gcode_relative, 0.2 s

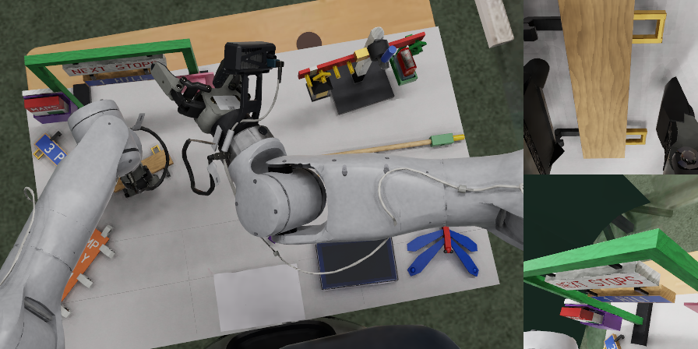R 546 74 320, 90 37 -20, 15 -73 -66, 115. L 473 215 18, 0 1 -100, 95 31 1, 55. Camera 225 27 1186, 17 -3 -99, -17 -98 0

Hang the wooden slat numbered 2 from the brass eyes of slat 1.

T2 G91 G1 X0.2 Y0.2 Z-3.4 A0.0 B0.0 C0.0 S53.6
